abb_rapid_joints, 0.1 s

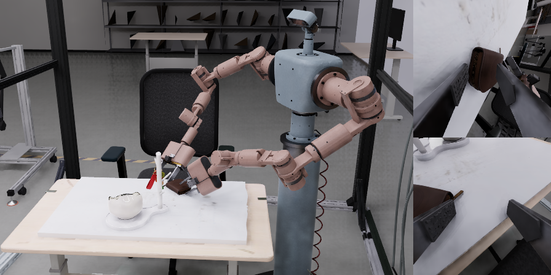R joints -41 46 7 -88 21 22 48, 555 -283 19, 67 41 -62, 52 -86 0, 82. L joints 32 97 4 -54 134 -22 68, 490 -129 32, 41 -67 -62, 33 -53 78, 43. Camera 1022 1619 933, -32 -88 -34, -94 34 0
T_ROB_R: MoveAbsJ [-40.7,46.3,6.8,-87.8,21.5,22.1,47.8], vmax, fine, tool0;
T_ROB_R: g_MoveTo 81.8;
T_ROB_L: MoveAbsJ [32.0,97.1,4.3,-54.5,134.1,-21.8,68.4], vmax, fine, tool0;
T_ROB_L: g_MoveTo 43.0;

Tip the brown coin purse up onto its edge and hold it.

T_ROB_R: MoveAbsJ [-40.6,46.4,6.8,-88.0,21.5,22.3,47.8], vmax, fine, tool0;
T_ROB_R: g_MoveTo 82.0;
T_ROB_L: MoveAbsJ [32.1,97.9,4.2,-53.4,134.8,-21.4,68.2], vmax, fine, tool0;
T_ROB_L: g_MoveTo 42.1;
